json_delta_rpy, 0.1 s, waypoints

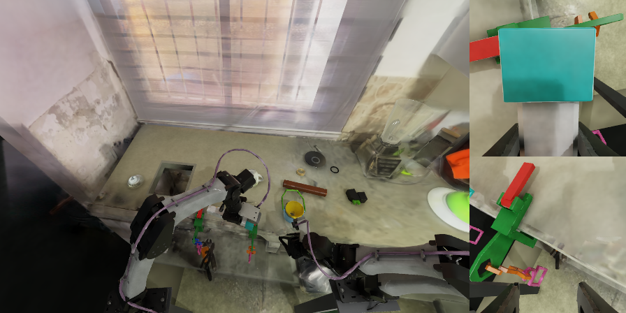R 175 -142 67, 58 52 -63, 32 -85 -41, 37. L 248 35 94, -11 -20 -97, -93 38 3, 30. Camera -79 64 875, 64 -3 -77, -4 -100 0

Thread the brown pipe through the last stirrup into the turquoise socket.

{"right": {"position": {"x": 2.6, "y": -69.0, "z": -1.2}, "rotation": {"roll": -14.5, "pitch": 7.7, "yaw": 16.8}, "grip": 0.50}, "left": {"position": {"x": -69.1, "y": 6.7, "z": 2.4}, "rotation": {"roll": -2.4, "pitch": -3.0, "yaw": -0.6}, "grip": 0.21}}
